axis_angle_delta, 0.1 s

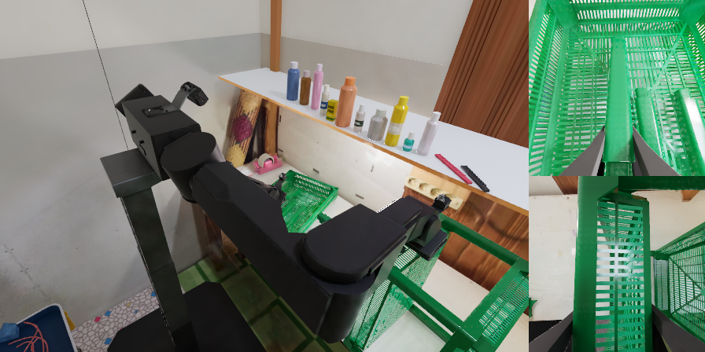R 401 -539 372, 50 -1 -86, -3 -100 0, 56. L 485 70 80, 71 14 -69, 21 -98 2, 21. Camera -181 -690 900, 49 66 -56, 80 -59 0

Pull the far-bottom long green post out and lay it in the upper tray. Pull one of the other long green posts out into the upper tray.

right position: 0.0 0.0 0.0; gripper: 1.5
left position: 0.1 -0.2 -0.6; rotation: 0.02 0.97 -0.24 2.1; gripper: 0.0
